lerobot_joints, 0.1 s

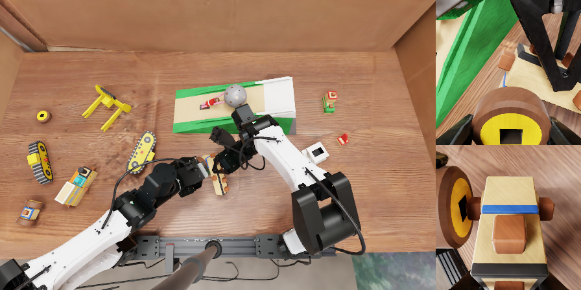R joints 23 99 66 -59 -39 -19, 234 -38 101, -23 57 -79, 58 -57 -58, 31. L joints -43 62 23 3 1 24, 235 28 118, 58 -58 -57, -80 -51 -30, 51. Camera 53 -33 850, 33 0 -95, -1 -100 0
{"right_j1.pos": 22.8, "right_j2.pos": 98.7, "right_j3.pos": 65.5, "right_j4.pos": -58.8, "right_j5.pos": -38.6, "right_j6.pos": -19.2, "right_grip.pos": 36, "left_j1.pos": -43.0, "left_j2.pos": 61.9, "left_j3.pos": 23.3, "left_j4.pos": 3.5, "left_j5.pos": 1.4, "left_j6.pos": 23.5, "left_grip.pos": 58}

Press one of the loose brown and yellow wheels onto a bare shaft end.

{"right_j1.pos": 22.8, "right_j2.pos": 98.7, "right_j3.pos": 65.5, "right_j4.pos": -58.8, "right_j5.pos": -38.6, "right_j6.pos": -19.2, "right_grip.pos": 0, "left_j1.pos": -42.8, "left_j2.pos": 60.8, "left_j3.pos": 23.1, "left_j4.pos": 2.2, "left_j5.pos": 1.8, "left_j6.pos": 21.0, "left_grip.pos": 11}
